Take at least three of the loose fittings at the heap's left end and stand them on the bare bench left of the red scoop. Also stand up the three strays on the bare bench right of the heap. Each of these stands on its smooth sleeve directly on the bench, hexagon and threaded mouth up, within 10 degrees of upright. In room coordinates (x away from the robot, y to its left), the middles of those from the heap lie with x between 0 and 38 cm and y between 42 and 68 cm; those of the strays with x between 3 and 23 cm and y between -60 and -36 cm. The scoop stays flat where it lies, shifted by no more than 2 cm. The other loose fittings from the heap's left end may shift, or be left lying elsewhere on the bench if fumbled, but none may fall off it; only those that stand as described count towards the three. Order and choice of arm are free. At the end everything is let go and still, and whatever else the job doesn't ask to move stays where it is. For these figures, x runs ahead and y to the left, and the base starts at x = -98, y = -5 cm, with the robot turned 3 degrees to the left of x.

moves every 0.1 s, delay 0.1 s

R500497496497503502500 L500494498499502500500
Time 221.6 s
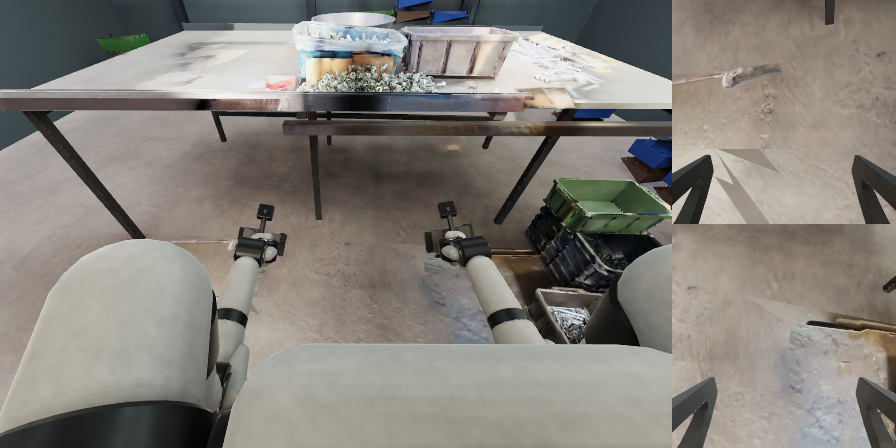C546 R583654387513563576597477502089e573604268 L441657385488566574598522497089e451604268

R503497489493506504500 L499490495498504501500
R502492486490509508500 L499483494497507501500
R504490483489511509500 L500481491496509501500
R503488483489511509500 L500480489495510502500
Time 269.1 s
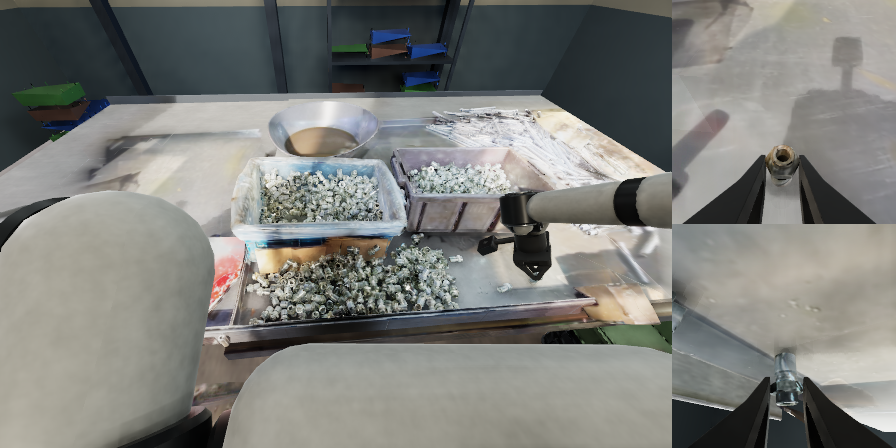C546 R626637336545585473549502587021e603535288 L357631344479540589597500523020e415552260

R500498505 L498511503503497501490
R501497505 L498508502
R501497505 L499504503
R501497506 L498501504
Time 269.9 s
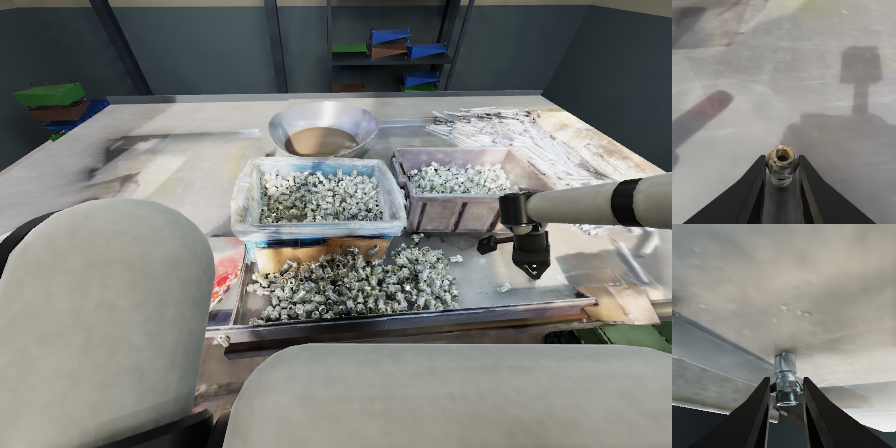C546 R627638337545585474549501587021e602536289 L356639345474536589596500528020e418562263

R500499502 L501502502
R500499502
hold
hold
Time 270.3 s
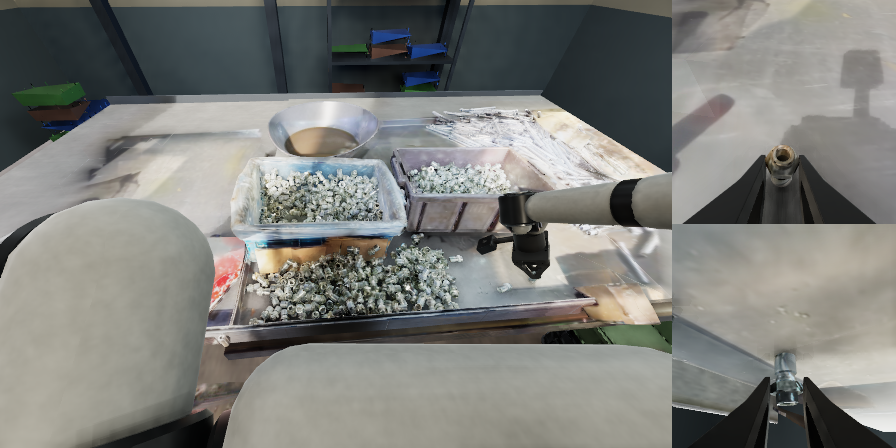C546 R627638337545585474549501587021e602536289 L355639345473535590596501528020e419563263

hold
R500498500500500500536 L501499500500501499536
R500497500500500500536 L501498500500501499536
R500497500500500500532 L500497499500500500531
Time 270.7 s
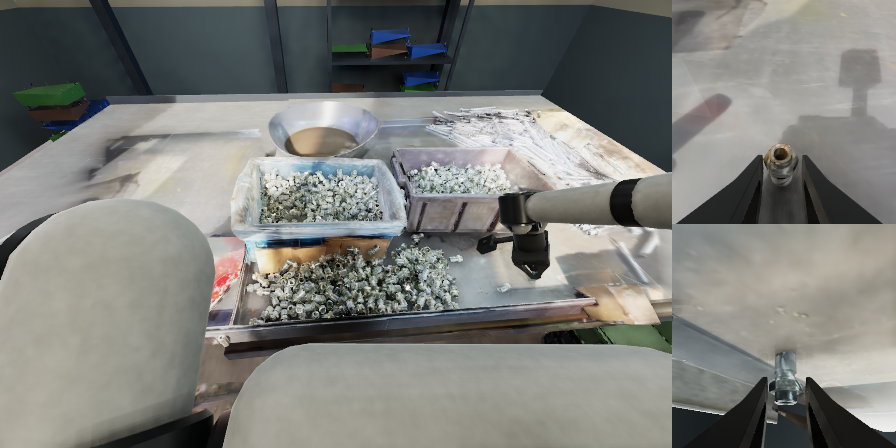C546 R627638337545585474549501587034e602536289 L356639345474535590596500527034e419564263

R500498499500500500512 L498494502501499501511
R500496499 L499490501
R500493499 L498486497
R498490500 L498478494
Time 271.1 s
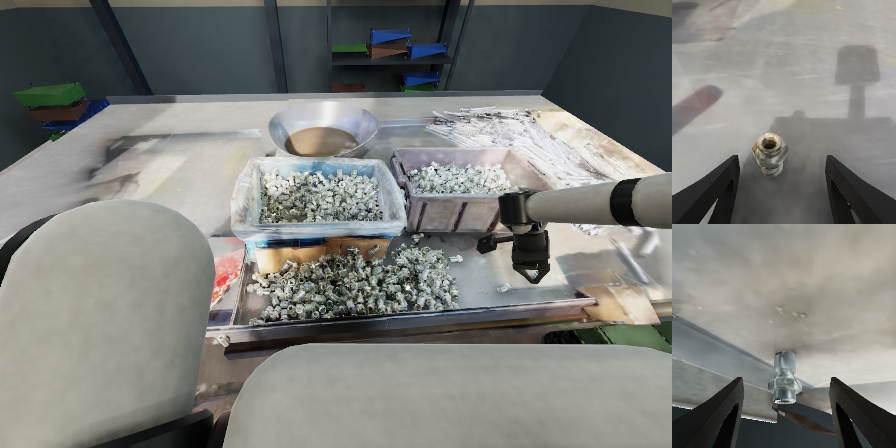C546 R626637337545585474549500587054e602536289 L358641345476537590596499526054e419563262

R499488498 L495470493
R500485498 L495472494499504501500
R499482497 L496475497498509501500
R499483497499500502500 L502479497497515501500
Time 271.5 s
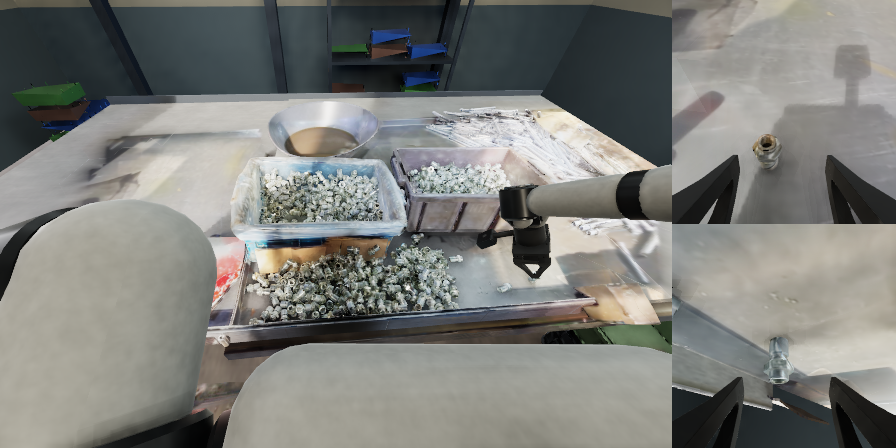C546 R626633339546585476547499588054e602533288 L359634342479538590597499523054e415555259

R499486497500499502500 L508484494495518500500
R499491495500497503500 L512486494494519500500
R498494495500496504500 L512484494494519501500
R497494495501494505500 L513484495495519502500
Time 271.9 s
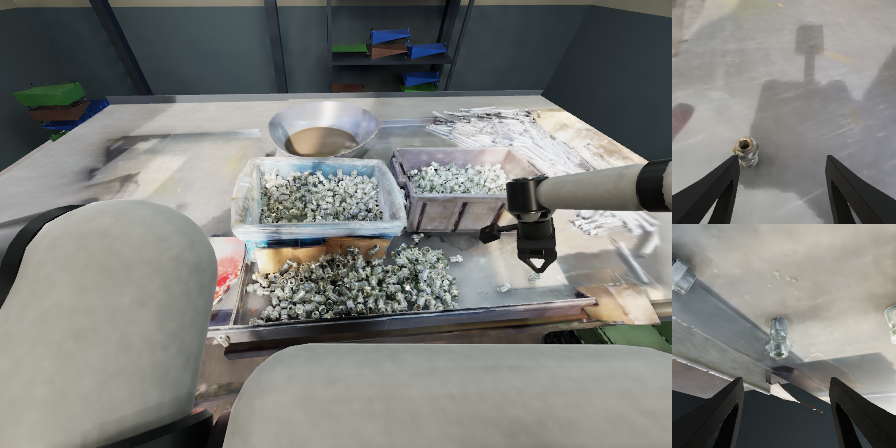C546 R624628339544587479543500590054e604528285 L365630339507546589600498493054e414549257

R498493495502493506500 L512484494495519503500
R496493494502493506481 L513486494495518503500
R497493494502493506481 L513485496496518503500
R494494494501492507489 L513484497496519503500
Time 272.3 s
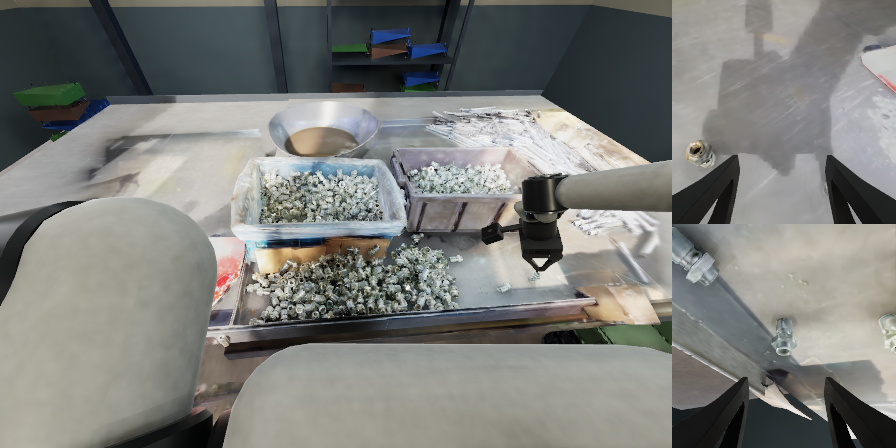C546 R623626338540591487532500595034e608524280 L373628336530554579594498466054e413546257

R494495493501492507500 L513486497496519504500
R494495493501492506500 L514486498497519504500
R493496492501491506500 L515487498497519504500
R493496493501491506500 L515487497497519505500
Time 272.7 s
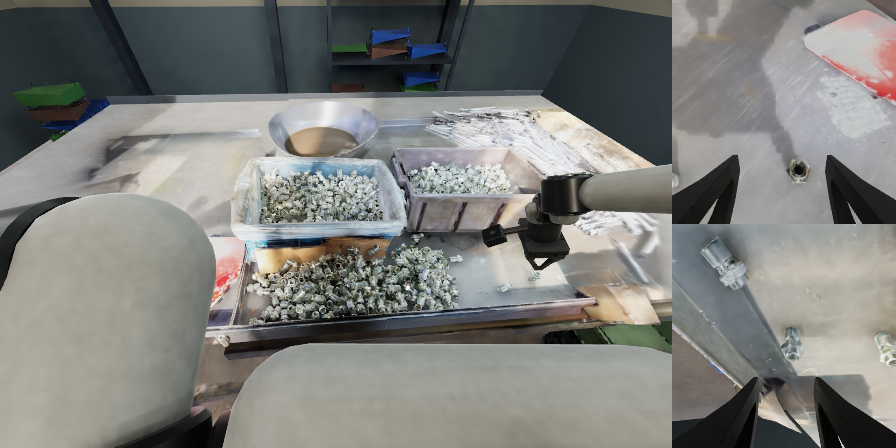C546 R620625337534594491522501598035e610520275 L379627333545561566583497445054e413544257

R493496493501491506500 L516487498498519505500
R494496494501492506500 L517488499498519505500
R493498493501492506500 L516489499498519505500
R493498493501491506500 L517489499499519506500
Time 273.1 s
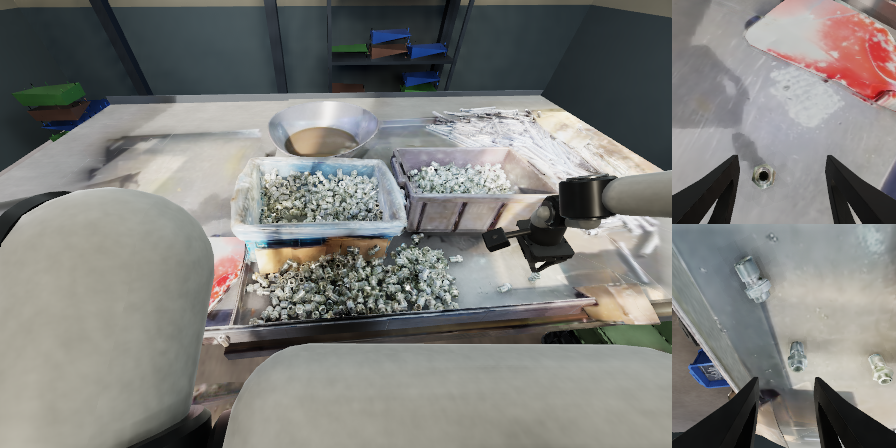C546 R616624335526596497509501600035e612518270 L386625330557567547566497425054e413543258

R493499492500491506500 L516489499499519506500
R493500493500492506500 L517489498499520506500
R493501493500492506500 L519489500500520505500
R492502492499491506500 L520490500501520505475
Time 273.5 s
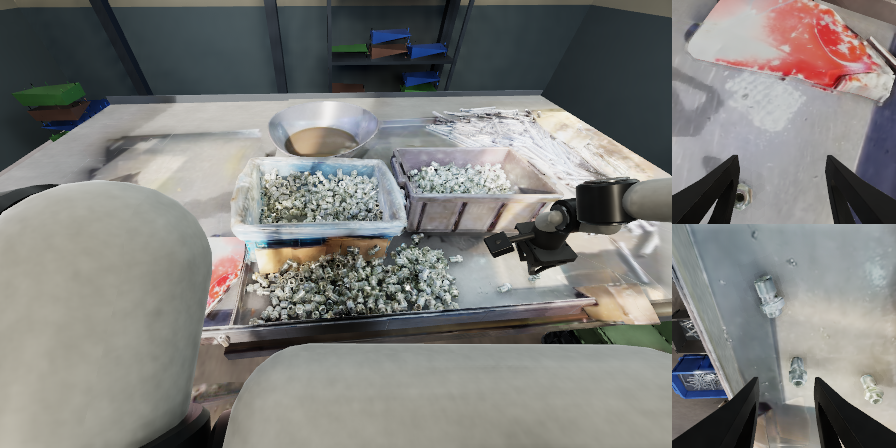C546 R613625333518598500497500600035e613516266 L392624327562574527543497410054e414542260

R493502492499491506500 L520491500501520506475
R494503494499491506500 L519490500501520506486
R496504494499491506500 L519490500501520506500
R498505494498492506500 L519491499502521506500
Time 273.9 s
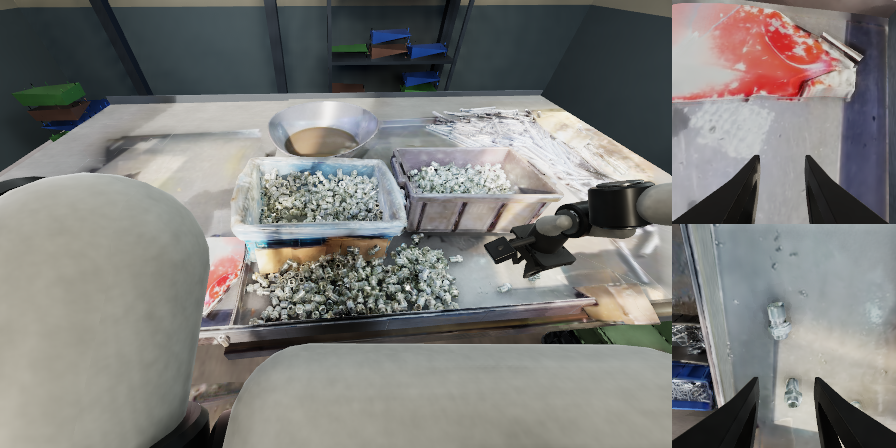C546 R608626331509600501482500598035e614516264 L400623325561579508517497402028e414540261

R500505495498493505500 L519491499502521506500
R501504497499494504500 L519492498502520506500
R500505498499495504500 L519492498502520506500
R501508498499497503500 L519493497503520506500
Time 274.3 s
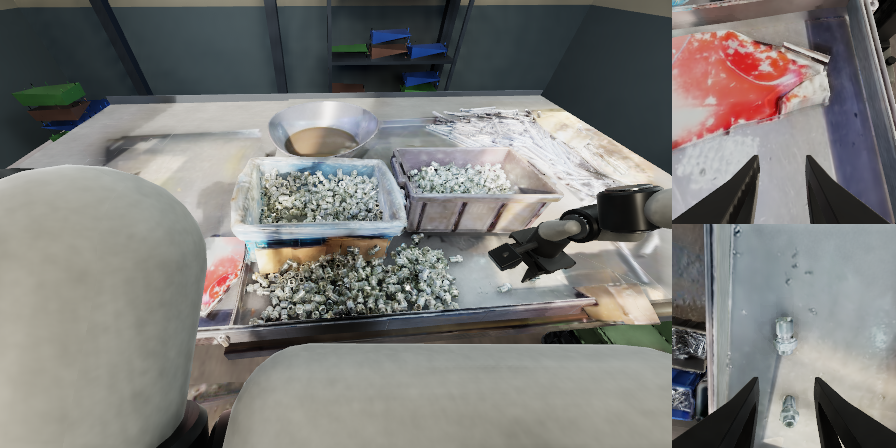C546 R608628330502600500472501596035e615517265 L408622323555583492489498401029e414538261

R501510498 L518494496503520506500
R498513498 L519493497504520505500
R497514499 L518493498504520505500
R498509499 L519494498505520505500e498494495
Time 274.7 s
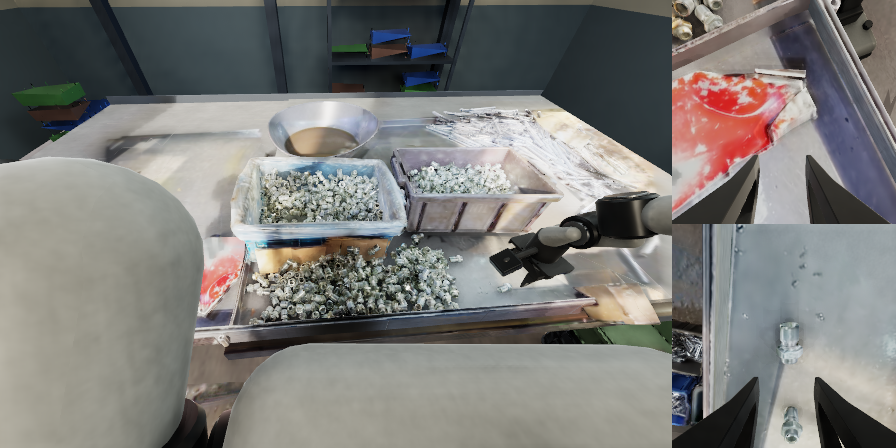C546 R608633330501600499471501596035e615519266 L417622321542588478458498409029e415536261

R500503500 L518494497505519505500e498494495
L517495496505519505500
L516496494504519505500
L519495496505520504500
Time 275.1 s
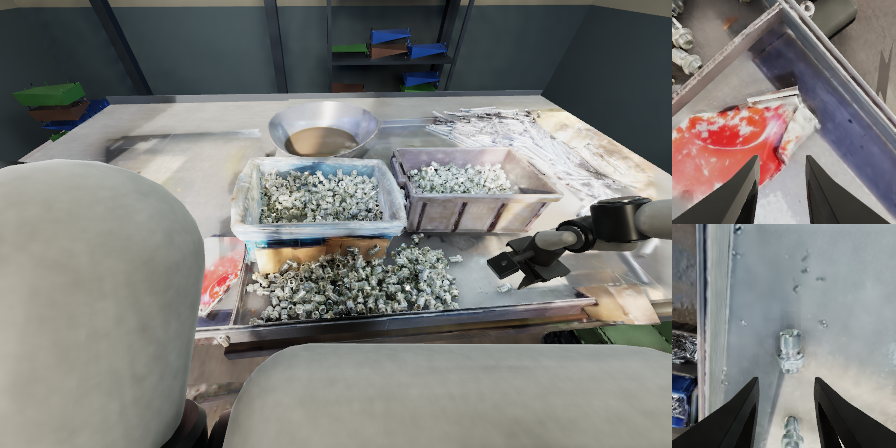C546 R608634329501600499471501596035e615520267 L423622319530592474438498422029e414534260

L519494498506520503500
L518495496506520503500
L518496495506520503500
L519496495506520503500
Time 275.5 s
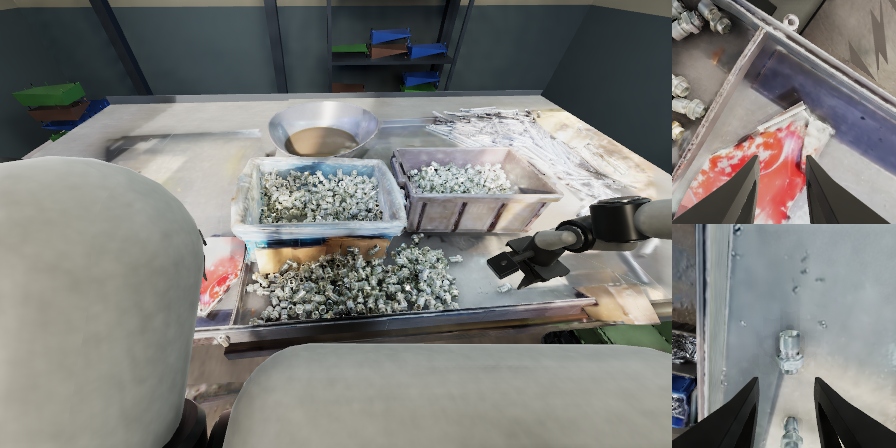C546 R608634330501600499471501596035e615520267 L431622318518595474418499442029e414533260

L519496495506520502500
L519497495506520501500
L518497495506519501500
L518497496506519501500
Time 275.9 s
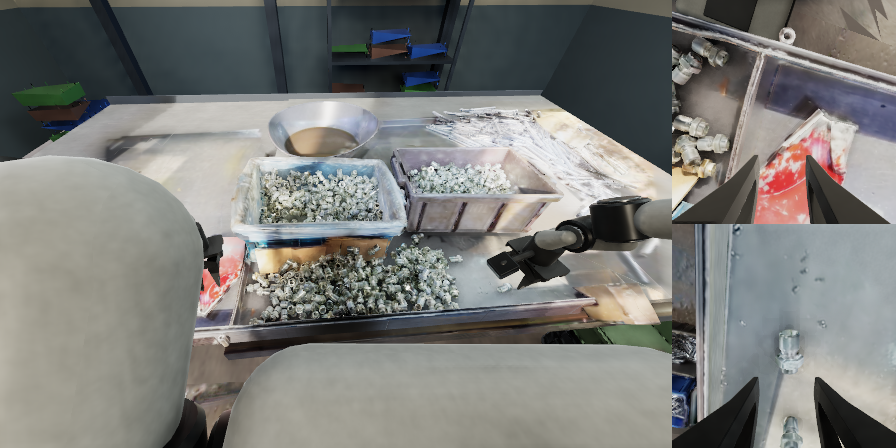C546 R608634330501600499471501596035e615520267 L438622316507597478406500467029e414532260

L519497495506520501500
L519498495506520500500
L519498496507520500500
L517499496507520500500
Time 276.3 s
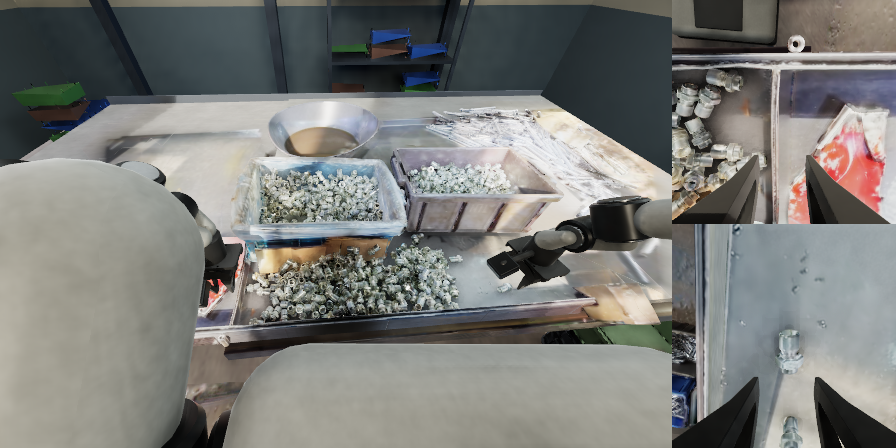C546 R608634330501600499471501596035e615520267 L446623314501599486400500494029e414532259

L518499495506520499500
L518500495506519498500
L518501495506519498500
L518503494505520498500
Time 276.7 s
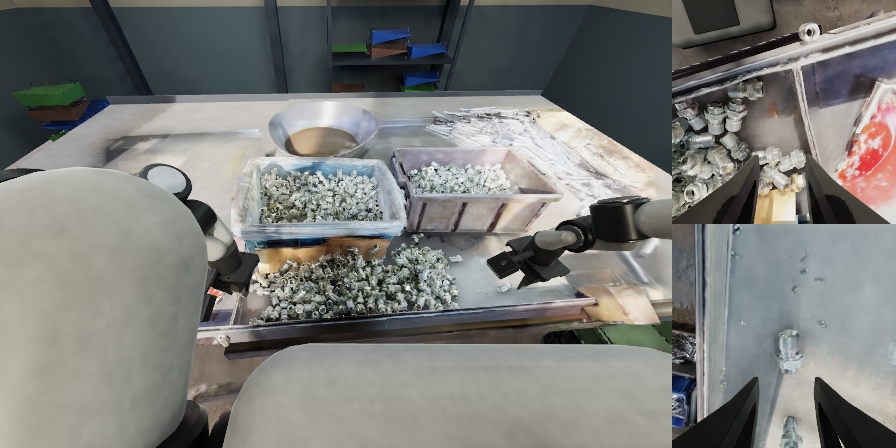C546 R608634330501600499471501596035e615520267 L454624313499600496402500521029e413534259

L517504494505520498500
L516506495505520497500
L514507494504520497500
L508508495503517497500
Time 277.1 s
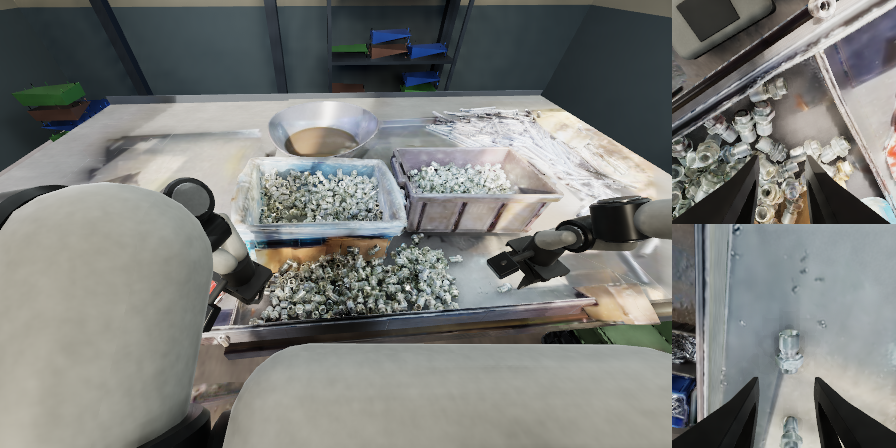C546 R608634330501600499471501596035e615520267 L460627312502600504412500548029e413538258

L505507495502514497500
L501508497501507499500
L500507497
L499505499e502496502
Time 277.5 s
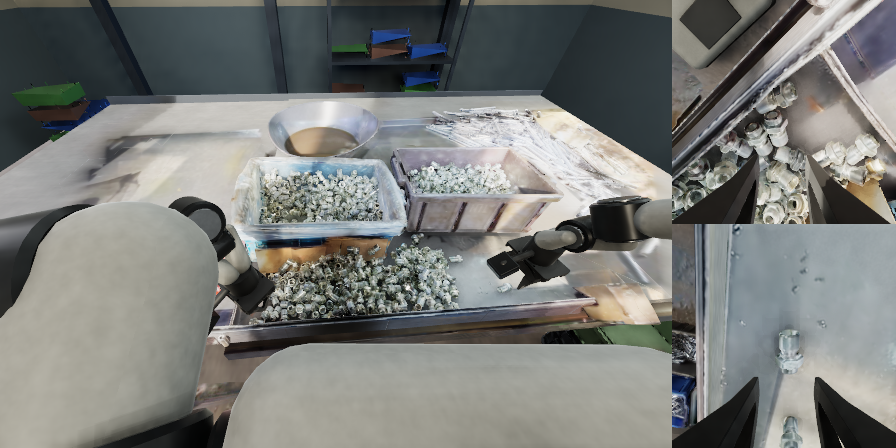C546 R608634330501600499471501596035e615520267 L462631311506600506421501561029e412542257

L498505500e502495503
L498503502
L499501506
L499501502
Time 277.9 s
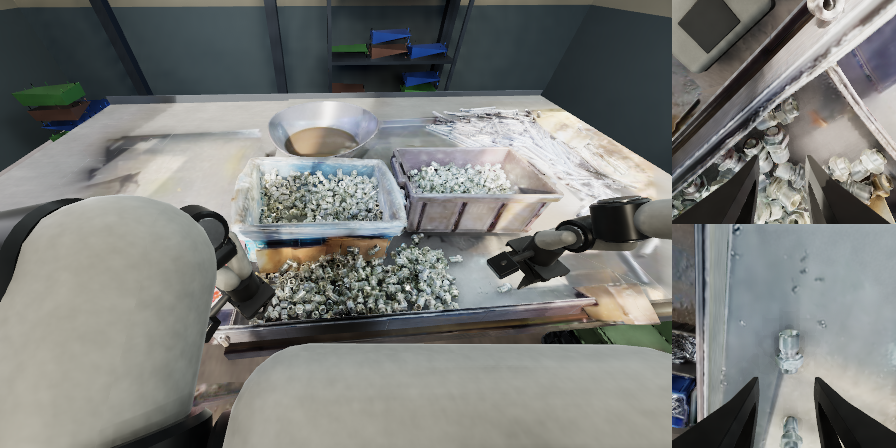C546 R608634330501600499471501596035e615520267 L461634310505600507421500561029e413543258

hold
hold
hold
hold
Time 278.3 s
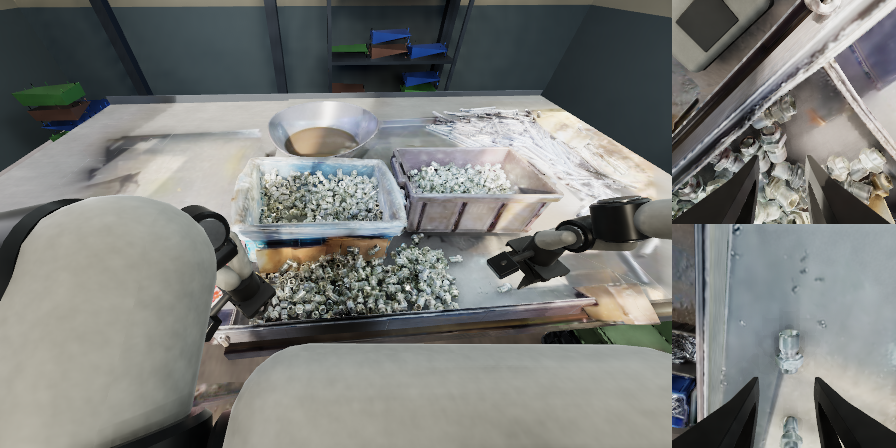C546 R608634330501600499471501596035e615520267 L462634310505600507421500561029e413543258

L499498500
hold
R499502500500498500500
R498505501500496500500
R497508500500497501500
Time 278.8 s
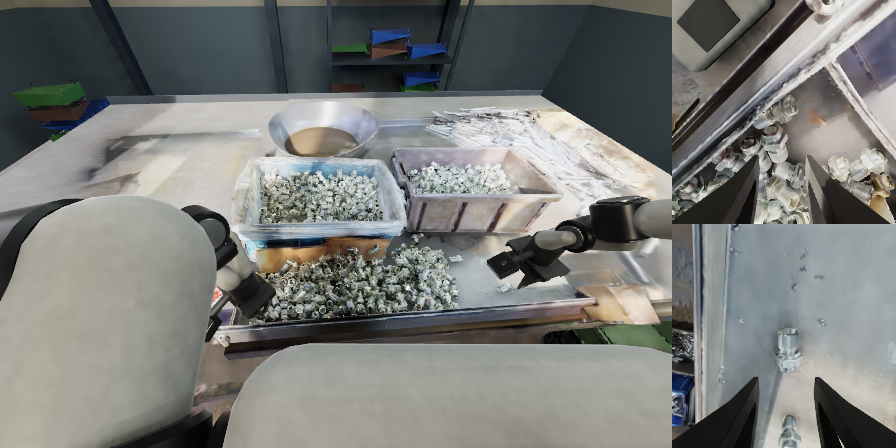C546 R608634330501600500469501595035e615521267 L462634310505600506421500561029e413543258

R497509500
R498509499
R499508499
R498505499
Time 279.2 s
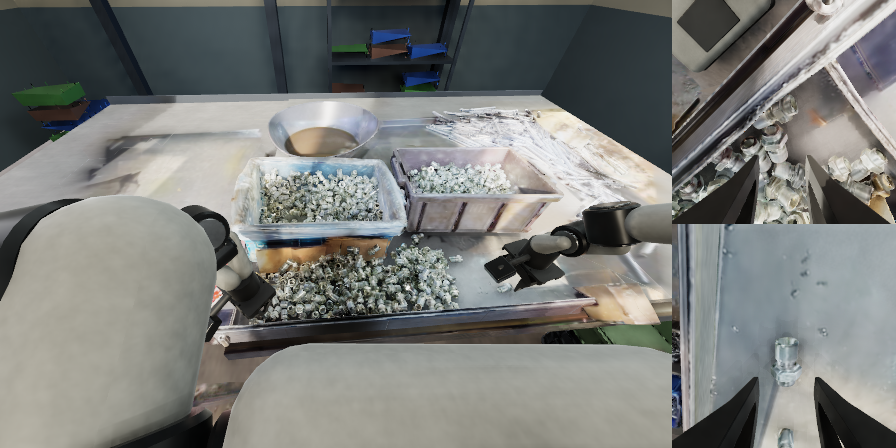C546 R608638330501600500468500595035e614523269 L462634310505600506421500561029e413543258

R499504499
R499505500
R499505499
R499505499
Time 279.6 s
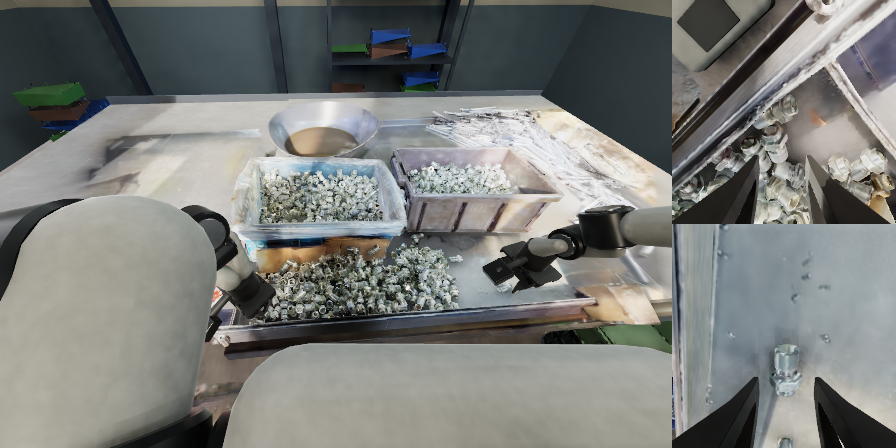C546 R608640330500600500468501595035e614524270 L462634310505600506421500561029e413543258

R499504499
R499504500
R499503500
R499501500500500500465
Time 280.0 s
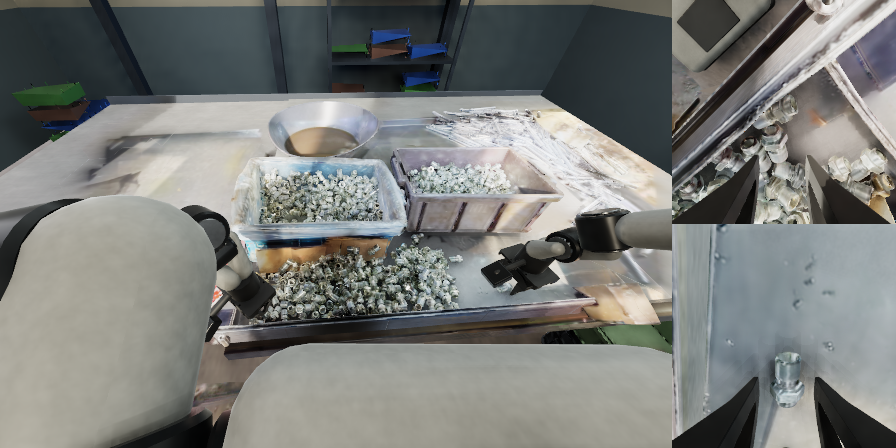C546 R608642330500600500467501595035e614525271 L462634310505600506421500561029e413543258

R500500499500500500465
R500499499500500500478
R500499499500500500480
R499499499499500500480
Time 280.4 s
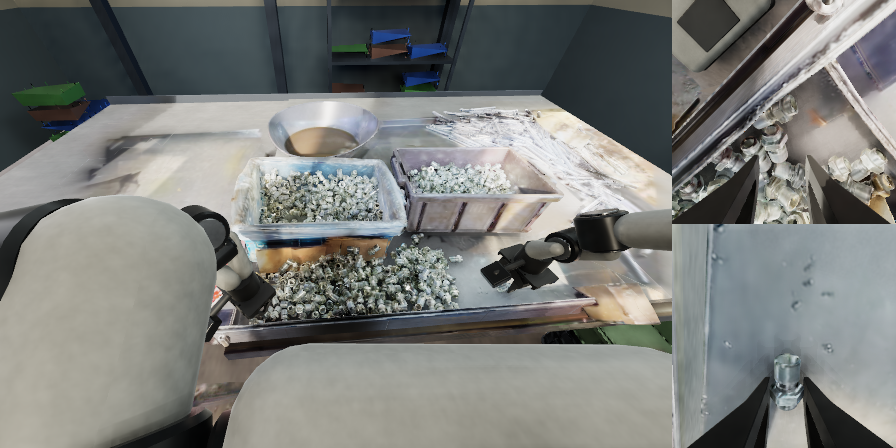C546 R608642330500600500467500595021e614525271 L462634310505600506421500561029e413543258

R500499499499500500480
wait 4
R500496500 L501498500500498500500
R500492500 L502498500500497500500
R500490500500505500490 L502497500500495500500
R500488500500511500490 L502497500500494500500
R501487502499517500490 L502497500500494500500
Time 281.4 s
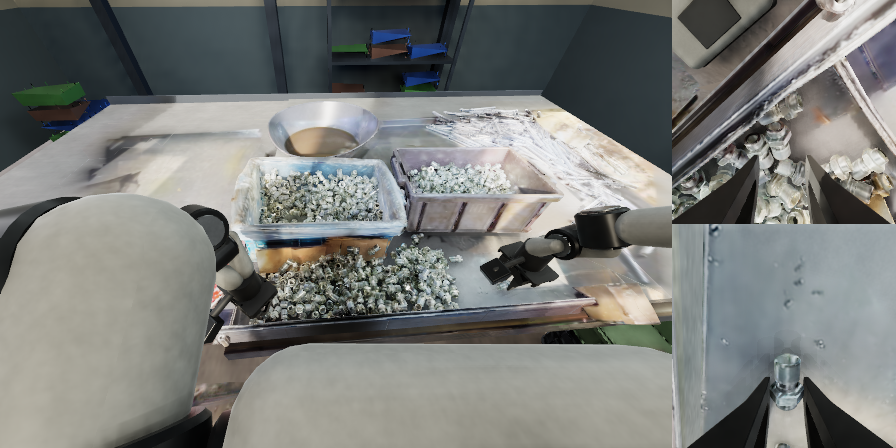C546 R607640331500600500471500596021e614524271 L463634310505600506418501557029e413542258

R502486505499520500490 L501496500500493500500
R500487512500520500490 L501497500500493500500e502487502
R497490514500520500490 L499498500500493501500e503487502
R497497515499520500490 L498498504501494501500
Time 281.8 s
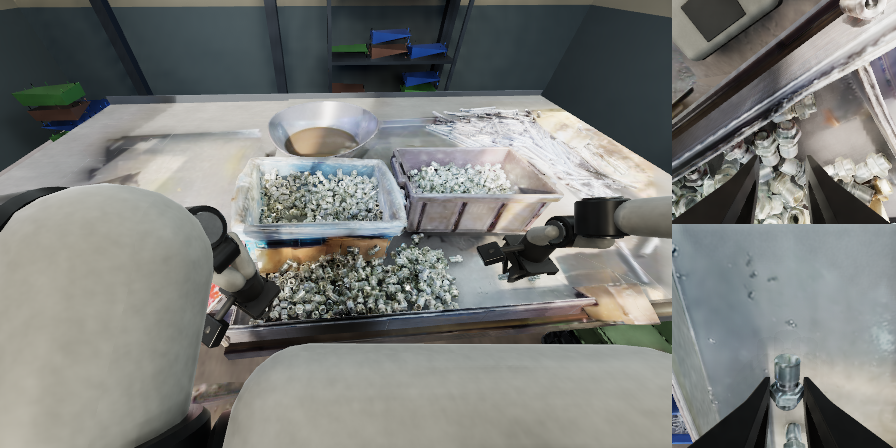C546 R608636334501600500498500600021e614523271 L464634309505600506413501550029e413540258

R492502516499520500490 L500498506502495500500
R493508512499520500490 L501502500500496500500
R496511507499520500490 L500503498
R499512505500517500490 L500503498
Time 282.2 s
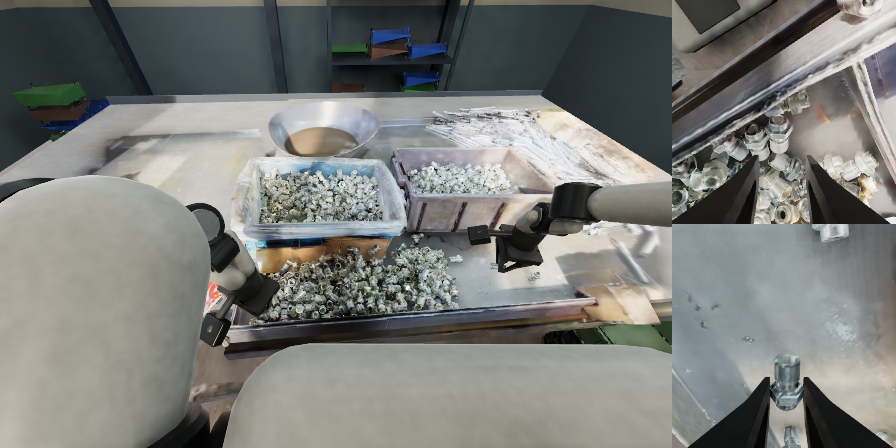C546 R605636340501600499525501597021e612526275 L463633311503600508411500545029e414538258

R499511503500514500490 L500502499
R500509500500508500490 L501502499
R500508499
R501505500 Le503494503
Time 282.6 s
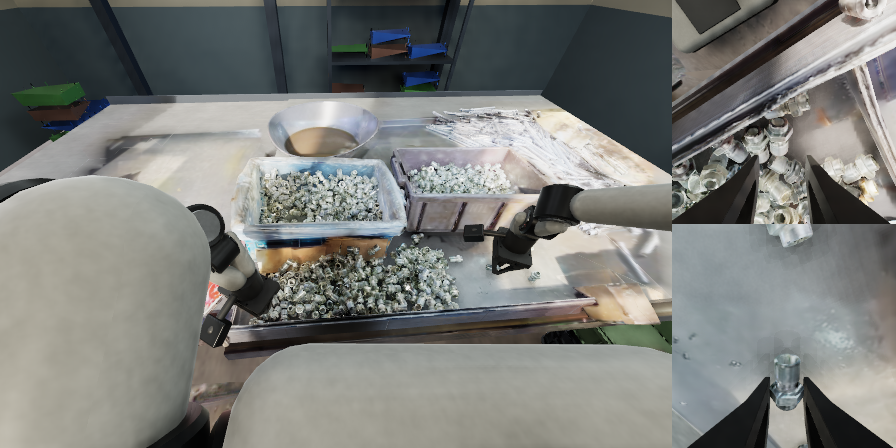C546 R605640341500600499540501592021e612530278 L463634311504600508410500545029e414538259

R500503501 Le503492502
R500500501501501501520 L499497503
R500499501501500500520 L499496506
R501499501501500500518 L500500498
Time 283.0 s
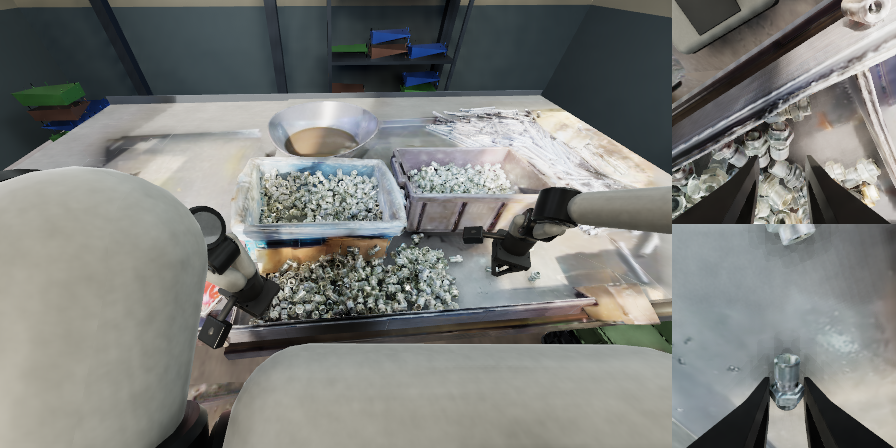C546 R605641341500600499540501592028e612531279 L463634310503600507410500544029e414538259

hold
L500500498
L500500499
hold
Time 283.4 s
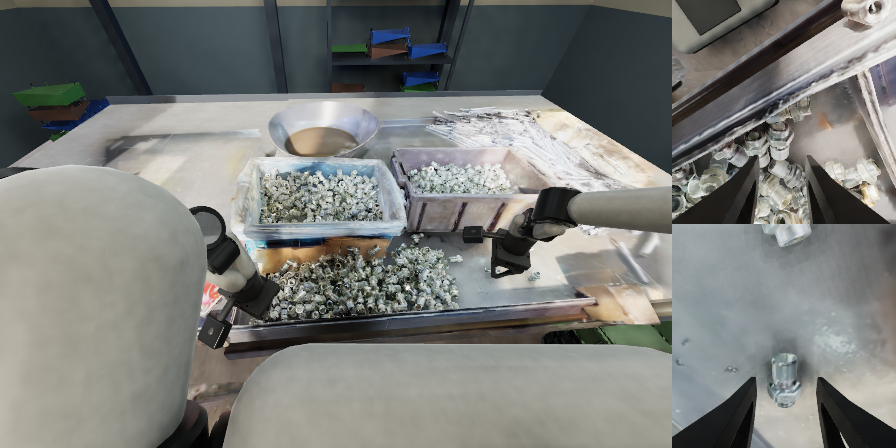C546 R605641342500600499540500592038e612531278 L463634310503600507410500544029e414537259

R500491499
R500482499
R501482499501501504500
R501487500503501509500
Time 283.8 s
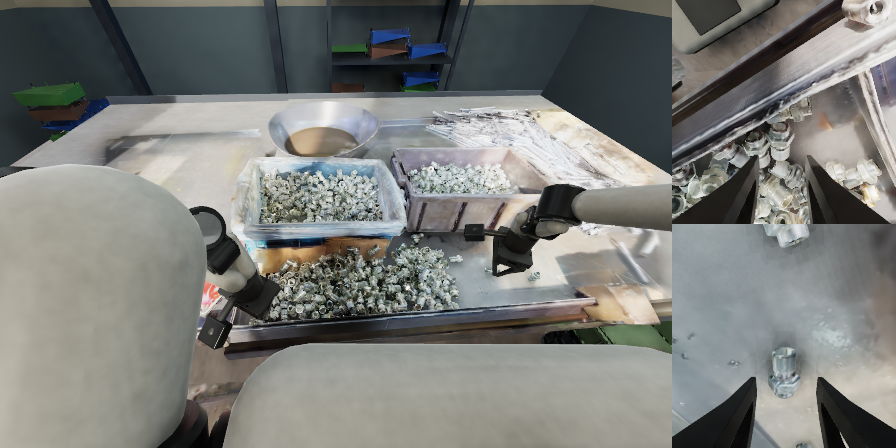C546 R605638342500600501540499592038e612529277 L463634310503600507410500544029e414537259

R502492497505501513500
R503494494505501515500
R504492495506501516500
R505490496506501516500
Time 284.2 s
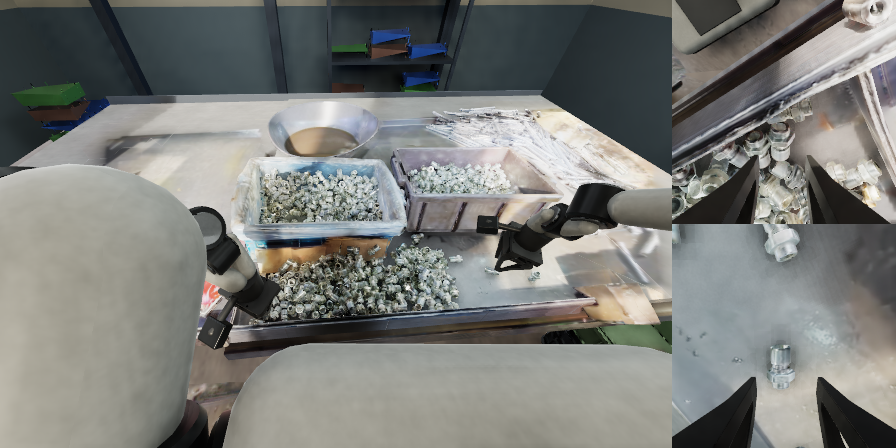C546 R604634343481598509540499592038e616527271 L463634310503600507410500544029e414537259

R507491495506501516500
R509492493505501516500 Le502493502
R509493492505501516500 Le502493502
R508494492506501516500 L500497503
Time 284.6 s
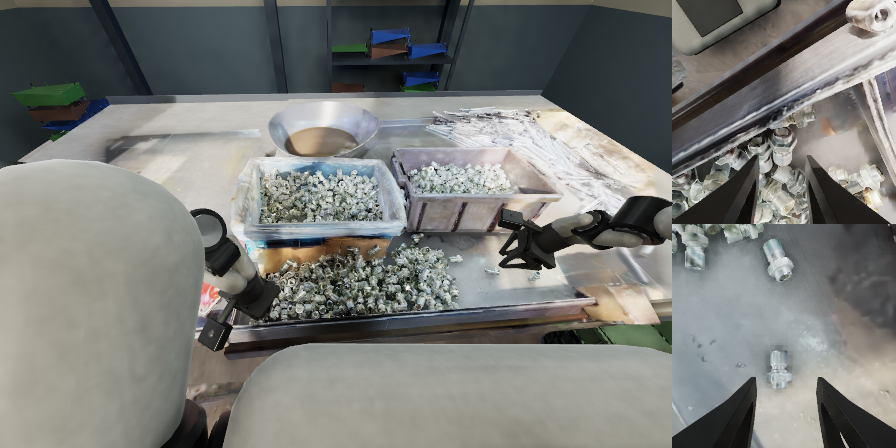C546 R605630343456588520540499592038e619528266 L463635309503600506410501544029e415536260

R507499493506500516500 L500497504
R505504493505500516500 L500500498
R502508494504500514500 L500500498
R499508495503500512500 L500500497
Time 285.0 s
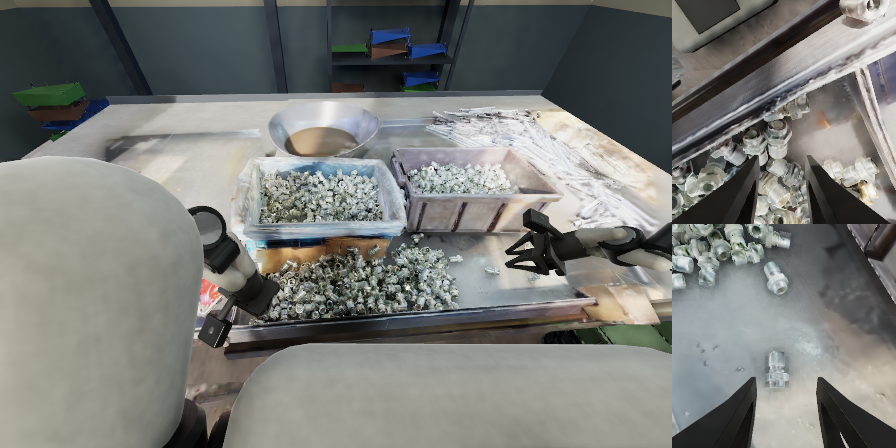C546 R607629342440575528541498591038e620532265 L463634310503600507410500544029e415536260

R496508497501499507500
R493508498499498503500
R493507500
R496504500
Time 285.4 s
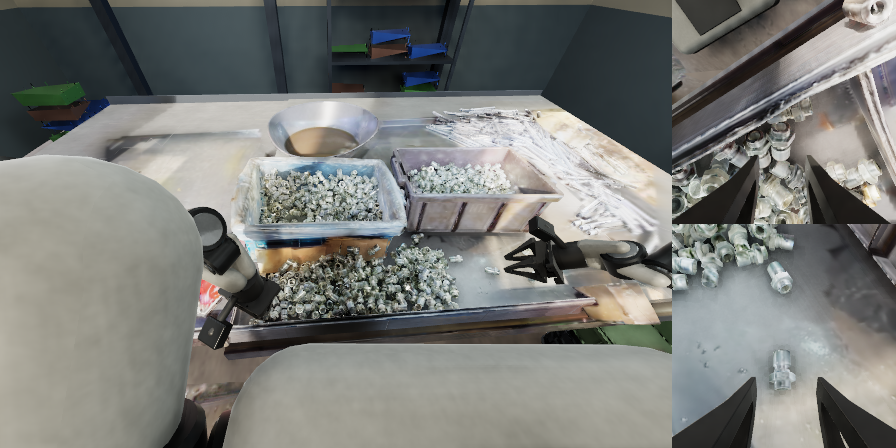C546 R607633341435570530542500591038e621537266 L463634310503600507410500544029e415536260

R497502499
R497501498
R498500498
R498500498
R498500498
R498500499
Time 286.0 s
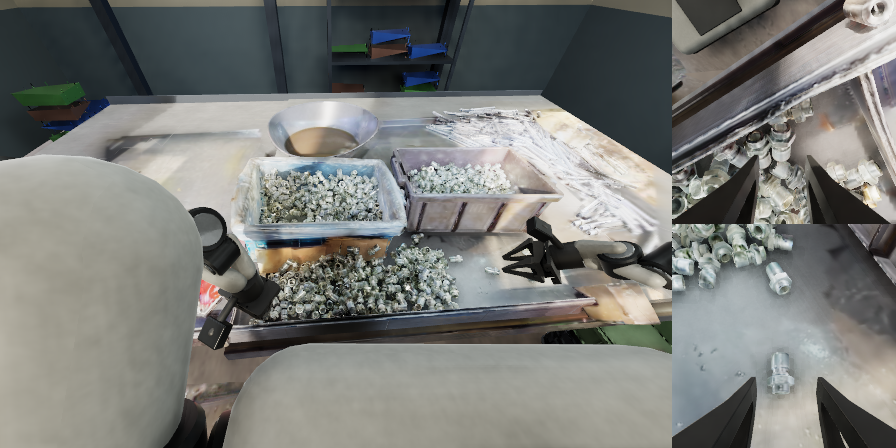C546 R607633342434569530541500591038e620538266 L463634310504600507410500544029e415536260

hold
hold
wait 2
R499503499 L500503502
R498506498500498500500 L500507503500499500500
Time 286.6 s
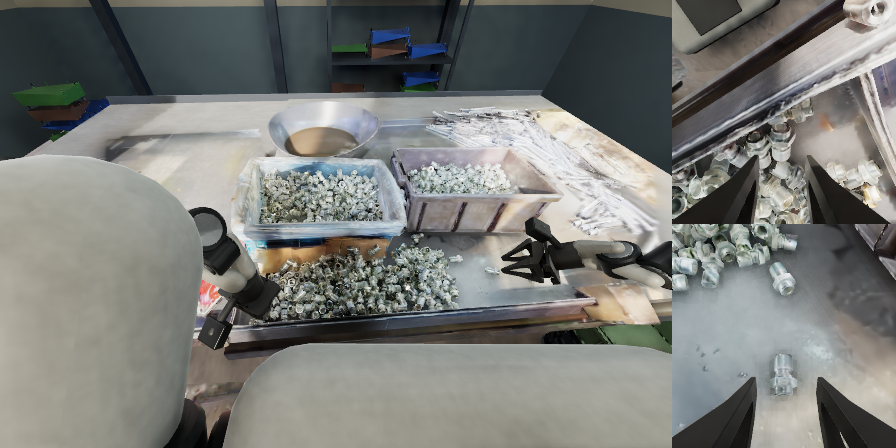C546 R606634341434570529540501592038e620538267 L463635310503600507410500544029e415536260

R497506498 L501506503
R497507500 L502507501
R497507501 L501508501
R497506501 L501506500
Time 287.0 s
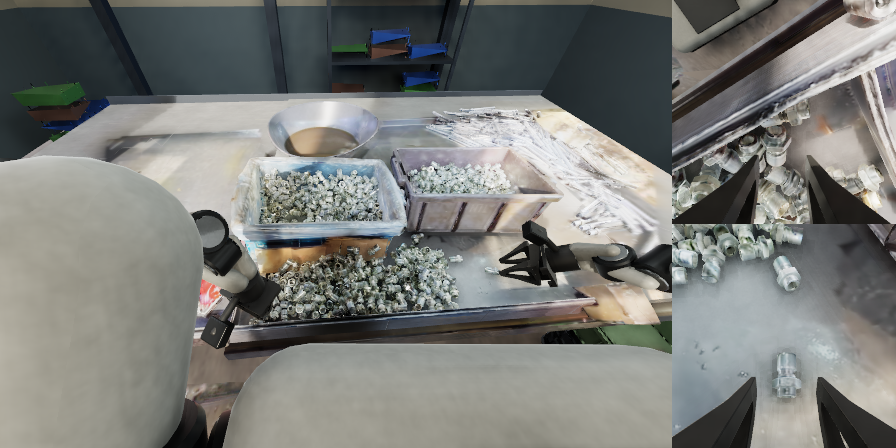C546 R605636341434570527539501592038e620540268 L463637311503600508410500543029e415538261

R497505501 L502505500
R498505502 L501506501
R498506502 L500507500
R498506501 L501506499
